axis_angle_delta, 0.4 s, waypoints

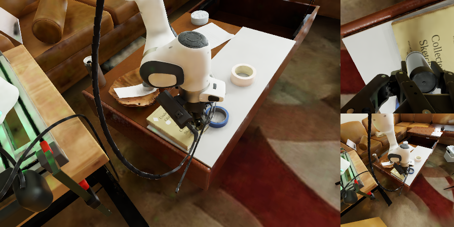R 448 -285 83, 0 0 -100, 16 99 0, 40. Camera 141 -592 699, 36 51 -78, 75 -65 -9

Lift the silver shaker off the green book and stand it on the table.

position: 0.0 0.0 1.1; rotation: 0.14 -0.02 0.99 0.5; gripper: 0.0
